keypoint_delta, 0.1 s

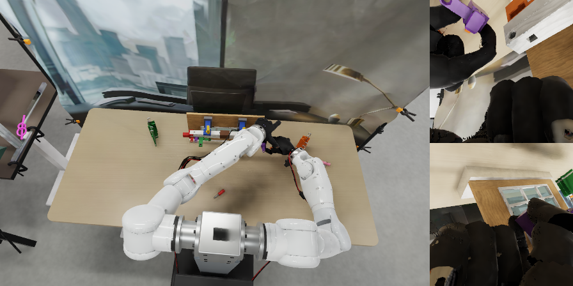R 271 1104 626, -84 55 3, -3 1 -100, 18, tips -18 -138 201, -15 -160 195, -21 -125 110, -6 -125 109, 8 -117 98. L 279 1025 643, 45 89 -3, 23 -8 97, 93, tips -69 79 201, -51 215 202, -19 123 108, -9 124 93, 8 116 92. Camera 1262, 2 86 50, 100 -2 0

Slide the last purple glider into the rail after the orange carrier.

R509513522476456485477456521t500500500r500500500l500500500 L500501500502499504499499495t500500500i500500500l500500500
